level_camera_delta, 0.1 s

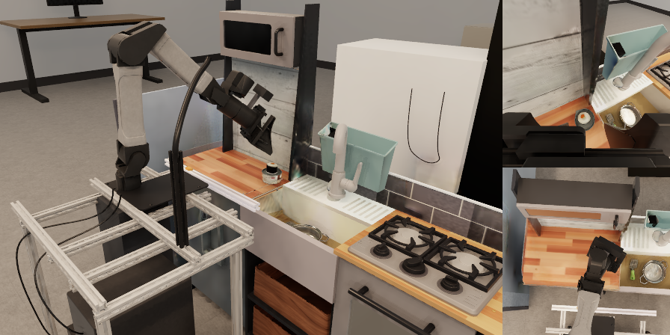R 40 461 1195, 76 61 22, 28 -1 -96, 74. Camera 679, 0 40 92, 100 0 0

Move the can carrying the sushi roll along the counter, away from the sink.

R491515494499504503501
